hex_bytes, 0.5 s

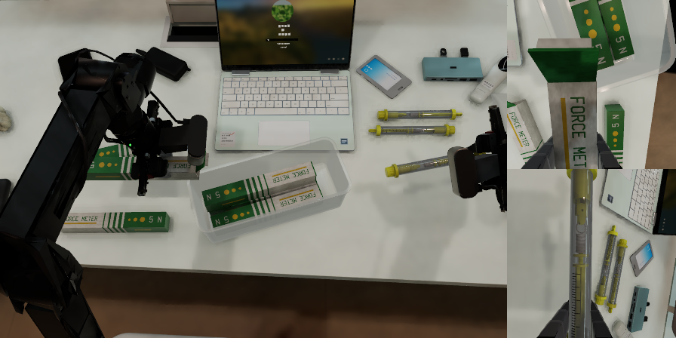R 319 727 375, -46 76 46, -15 -58 80, 17. L -206 703 367, 17 98 -1, -3 -1 -100, 32. Camera 850, -6 89 45, 100 7 0

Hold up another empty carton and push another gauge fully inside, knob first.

A6B77C7BC52277F716F60B299D27C681380B823B14
